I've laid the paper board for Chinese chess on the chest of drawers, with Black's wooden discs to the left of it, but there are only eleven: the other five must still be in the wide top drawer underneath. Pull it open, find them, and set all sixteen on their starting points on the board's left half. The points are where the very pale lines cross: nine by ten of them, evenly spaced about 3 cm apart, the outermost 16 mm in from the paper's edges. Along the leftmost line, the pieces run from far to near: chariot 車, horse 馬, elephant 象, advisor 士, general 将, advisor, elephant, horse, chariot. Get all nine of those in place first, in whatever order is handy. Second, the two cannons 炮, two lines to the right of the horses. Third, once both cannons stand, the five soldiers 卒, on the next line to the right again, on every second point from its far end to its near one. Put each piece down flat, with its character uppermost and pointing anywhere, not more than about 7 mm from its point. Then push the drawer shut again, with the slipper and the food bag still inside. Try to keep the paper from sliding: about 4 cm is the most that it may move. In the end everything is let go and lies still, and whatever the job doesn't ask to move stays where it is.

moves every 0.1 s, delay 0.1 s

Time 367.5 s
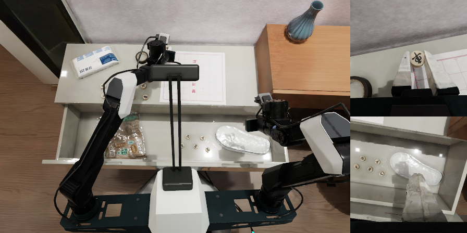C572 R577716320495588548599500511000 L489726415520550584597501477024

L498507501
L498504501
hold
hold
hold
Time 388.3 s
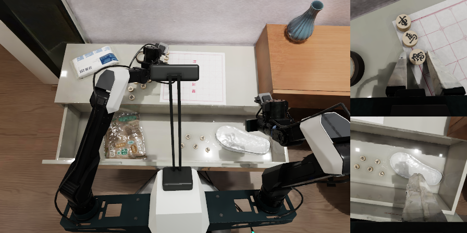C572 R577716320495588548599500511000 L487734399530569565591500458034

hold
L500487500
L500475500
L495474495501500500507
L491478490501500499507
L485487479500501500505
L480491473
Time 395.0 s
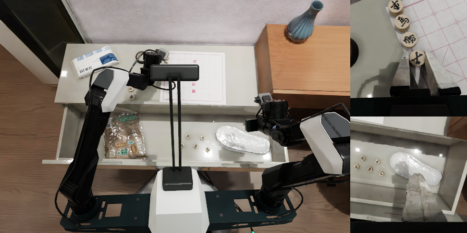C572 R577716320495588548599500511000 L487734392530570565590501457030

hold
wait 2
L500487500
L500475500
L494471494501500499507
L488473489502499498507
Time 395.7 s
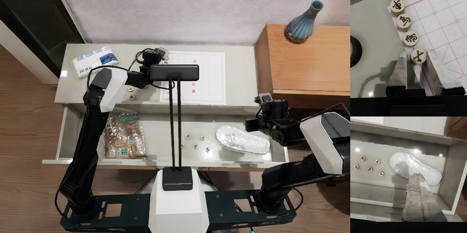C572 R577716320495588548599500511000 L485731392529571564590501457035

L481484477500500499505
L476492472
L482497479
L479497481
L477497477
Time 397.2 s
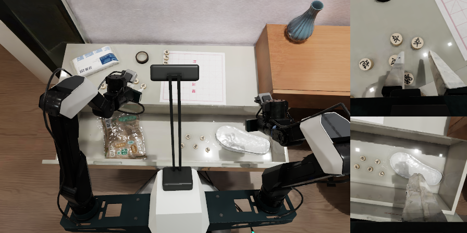C572 R577716320495588548599500511000 L455725362531570565590500457040

L485503485
L488502488
L491501491
L494504495
L497506498
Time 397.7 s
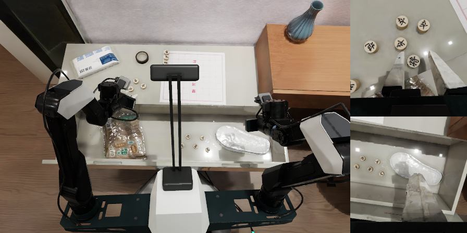C572 R577716320495588548599500511000 L450727356531570565591500457040

L498507499
L498510498
L498509498
L498508498
L499505498
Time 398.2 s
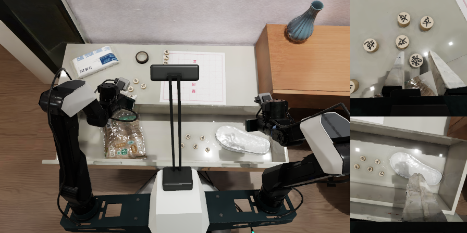C572 R577716320495588548599500511000 L449730356531569565591500458040

L500502498
hold
hold
L500505499
L500509499
L499513498
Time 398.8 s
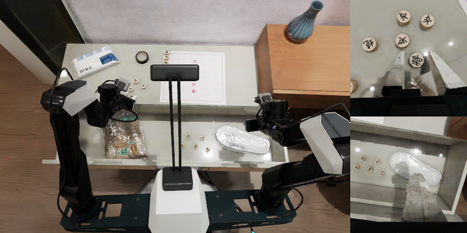C572 R577716320495588548599500511000 L449731356531569565591500458040

L499512498
L499507499499500501475
L500503499500500500475
L500500500500500500485
L500500500500500500492
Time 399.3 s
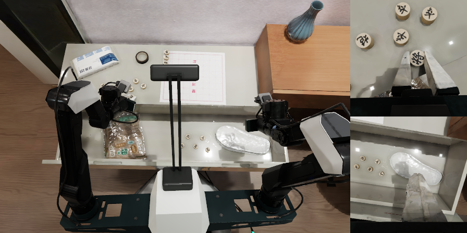C572 R577716320495588548599500511000 L449734356530570565591500457024

L500500499500500500493
L499500499500500500493
L500488499
L500475500
L512473511
L525479520
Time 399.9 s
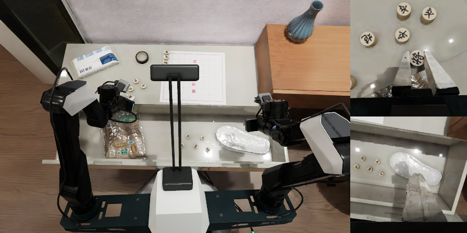C572 R577716320495588548599500511000 L448730356529571564591501458024

L523490515
L524493514
L527494518
L534492522
L535492523
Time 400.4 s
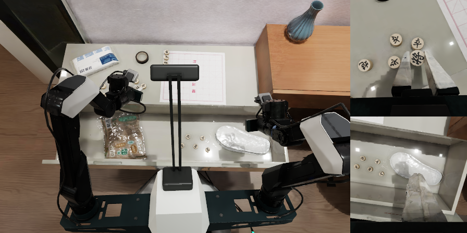C572 R577716320495588548599500511000 L460725365529570565591501458024

L535494522
L534495522
L535496522
L535497522
L532498519
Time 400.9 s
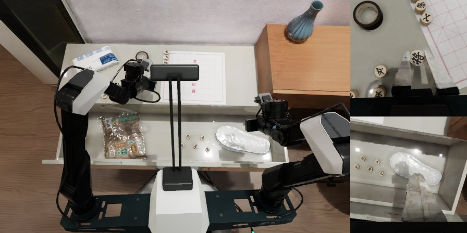C572 R577716320495588548599500511000 L473724375529570565591501458024

L528502516
L524505514
L521506512
L517506509
L514504507
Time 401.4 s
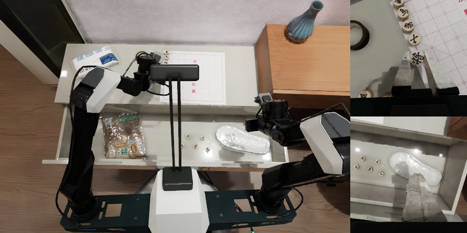C572 R577716320495588548599500511000 L483725382530570565591501457024

L510502504
L506503502
L503505501
L502506501
L501508500
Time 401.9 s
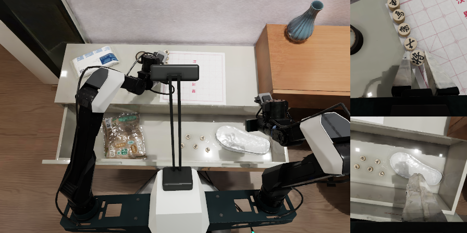C572 R577716320495588548599500511000 L486728384530570564590501457024

L501507501
L499506501
L499503501
hold
hold
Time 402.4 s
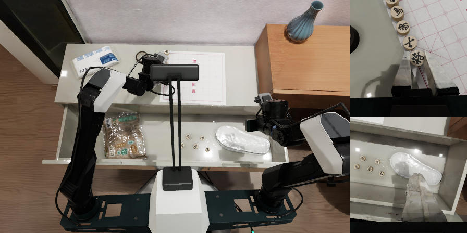C572 R577716320495588548599500511000 L486730384530570565590500457024

hold
L501503502
L501506503
L501510502
L500510501
L500506501500500500514
L500502501500500500510
L500499501500500500506
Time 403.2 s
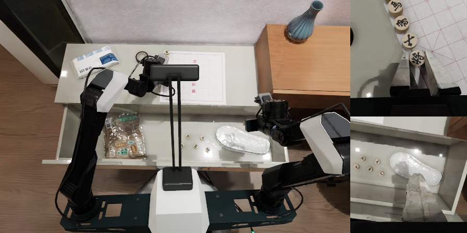C572 R577716320495588548599500511000 L486734384530570564590500457031

hold
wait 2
L500487501
L500475500
L509473489501503499507
L518477477502506499507
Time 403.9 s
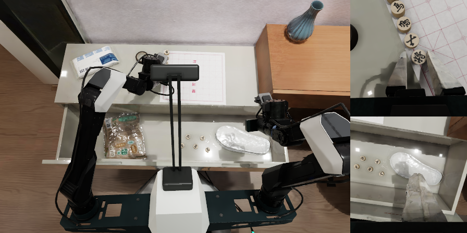C572 R577716320495588548599500511000 L486730384530571564590501457035

L518490475500506500505
L518497472498507500500
L518494469499509501500
L522489465500511500500
L517490476500508499500
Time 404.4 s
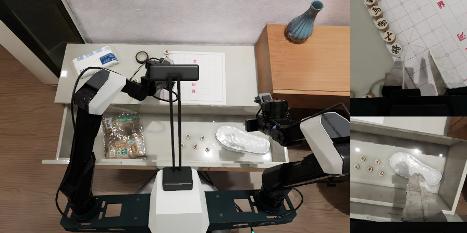C572 R577716320495588548599500511000 L493725373537571560585501447041

L516493475500509499500
L518495470500511500500
L523494462499514500500
L516495475499509500500
L515497476499509500500
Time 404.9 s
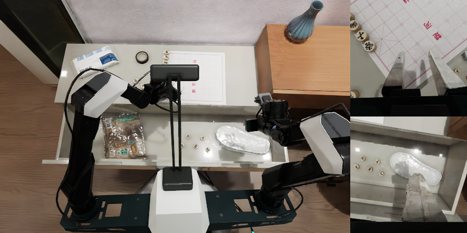C572 R577716320495588548599500511000 L501722360547571553575501433041

L518499471500513500500
L521500466499514500500
L520503465499514500500
L521506464499516500500
L518506469499514500500
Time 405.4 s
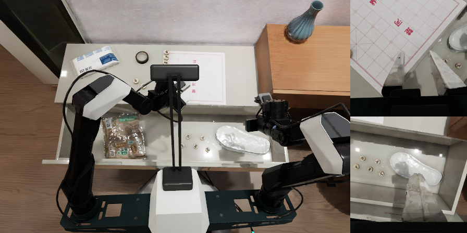C572 R577716320495588548599500511000 L510722346558571541557501418041

L519511469499514501500
L520514467499515501500
L518514470499513501500
L516517471499514501500
L518519470499516500500
